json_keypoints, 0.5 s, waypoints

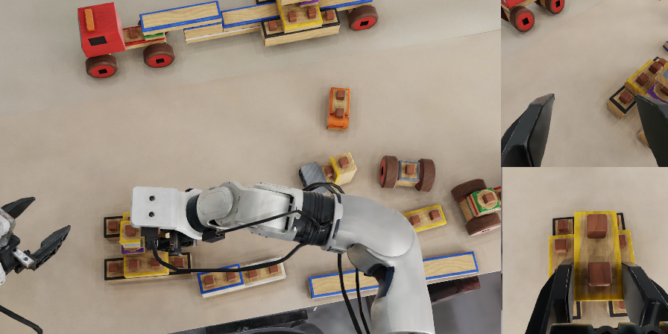R 263 135 97, 1 68 -73, 100 -6 -4, 31. L 292 274 125, 65 -58 -48, -67 -74 -1, 61. Camera 70 17 929, 31 -3 -95, -10 -100 0
{"right": {"points": [261.5, 53.9, 184.9, 237.1, 136.9, 97.9, 288.2, 133.9, 95.8]}, "left": {"points": [213.7, 344.3, 183.4, 264.6, 244.0, 125.1, 319.1, 304.5, 125.5]}}

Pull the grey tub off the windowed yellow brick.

{"right": {"points": [257.6, 60.1, 189.9, 248.3, 142.4, 102.5, 268.3, 141.7, 102.0]}, "left": {"points": [209.8, 349.7, 180.6, 260.8, 250.8, 120.0, 314.4, 312.6, 119.5]}}
